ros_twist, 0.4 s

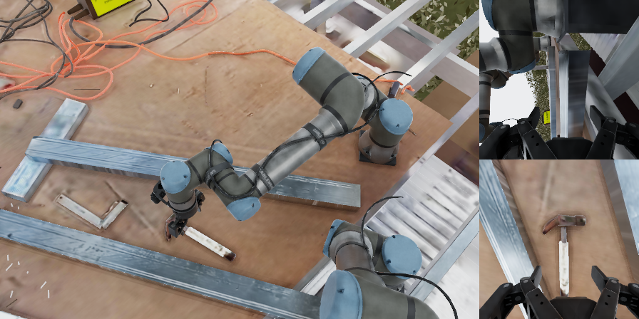R 629 220 131, 0 0 -100, -38 -93 0, 88. L 256 475 57, 6 -98 -20, 1 20 -98, 88. Camera 393 636 1287, 9 -50 -86, -99 -17 0

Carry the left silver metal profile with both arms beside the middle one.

right_twist: {linear: {x: 0.000, y: 0.000, z: 0.000}, angular: {x: 0.00, y: 0.00, z: 0.00}}
right_gripper: {position: 0.087}
left_twist: {linear: {x: 0.000, y: -0.045, z: -0.035}, angular: {x: 0.00, y: 0.00, z: 0.03}}
left_gripper: {position: 0.088}
